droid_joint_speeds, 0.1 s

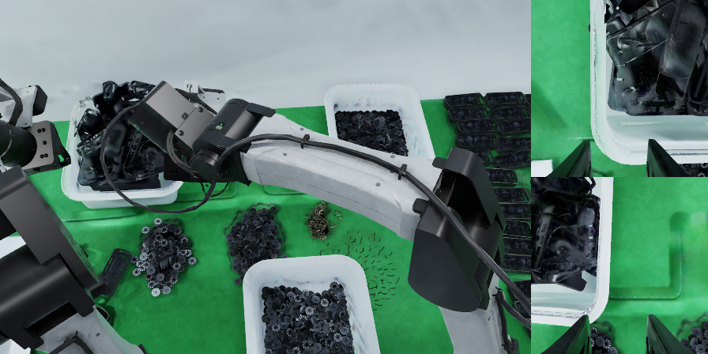R joints 56 118 107 -48 20 53, 338 162 157, 56 20 -81, 2 -98 -22, 36. L joints 32 104 90 -61 19 25, 364 394 139, 37 -15 -92, 5 -98 18, 36. Camera -74 84 751, 53 -4 -85, -8 -100 0

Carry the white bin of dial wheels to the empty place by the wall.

[0.17, -0.97, -1.14, 0.02, 0.01, 0.17, 0.62, -0.24, -1.06, -1.03, 0.05, -0.09, -0.27, 0.63]
